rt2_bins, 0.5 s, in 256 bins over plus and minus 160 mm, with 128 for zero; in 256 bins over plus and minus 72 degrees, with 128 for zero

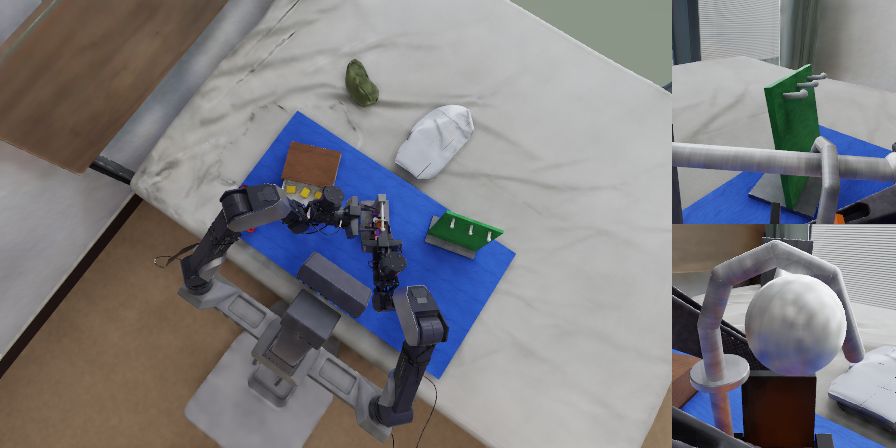R 416 -32 163, 78 51 -36, 56 -82 6, 37. L 410 -12 204, 48 -80 -36, -83 -55 11, 51. Camera 208 -14 1204, 13 9 -99, 55 -83 -1

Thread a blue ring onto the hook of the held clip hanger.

0 100 110 135 126 130 128 255 111 208 101 154 127 114 115
